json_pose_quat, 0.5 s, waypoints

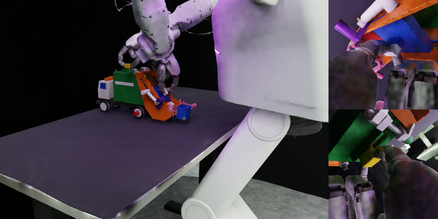R 553 12 195, -3 51 -86, -100 -4 1, 24, tips -39 -79 198, -35 -110 197, -18 -75 99, 1 -78 91, 19 -87 80. L 388 6 109, 35 2 -94, 4 -100 0, 10, tips -39 86 193, -38 104 193, -17 75 101, 3 76 93, 21 82 84. Camera -227 922 338, 54 -80 -26, -83 -56 0
{"right": {"position": [0.553, 0.012, 0.195], "rotation": [0.180, -0.695, 0.669, 0.192], "gripper": 0.024, "thumb": [-0.039, -0.079, 0.198], "index": [-0.035, -0.110, 0.197], "middle": [-0.018, -0.075, 0.099], "ring": [0.001, -0.078, 0.091], "little": [0.019, -0.087, 0.080]}, "left": {"position": [0.388, 0.006, 0.109], "rotation": [0.005, -0.984, -0.019, -0.176], "gripper": 0.010, "thumb": [-0.039, 0.086, 0.193], "index": [-0.038, 0.104, 0.193], "middle": [-0.017, 0.075, 0.101], "ring": [0.003, 0.076, 0.093], "little": [0.021, 0.082, 0.084]}}

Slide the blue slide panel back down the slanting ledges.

{"right": {"gripper": 0.000, "index": [-0.035, -0.109, 0.197]}, "left": {"position": [0.388, 0.006, 0.110], "rotation": [0.003, -0.984, -0.019, -0.180], "gripper": 0.024, "thumb": [-0.042, 0.081, 0.195], "index": [-0.040, 0.108, 0.195]}}
